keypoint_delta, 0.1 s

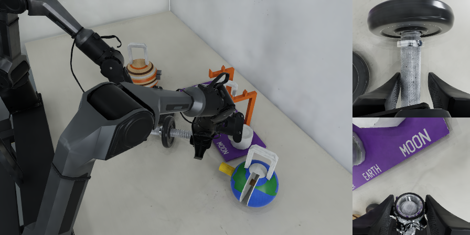R 57 614 538, -12 92 38, -21 35 -91, 45. L -99 635 578, 32 91 -24, -30 -14 -94, 40. Camera 669, -1 71 71, 100 1 0

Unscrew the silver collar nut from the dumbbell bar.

R500500500490516459509484542 L493498479518514542516488554
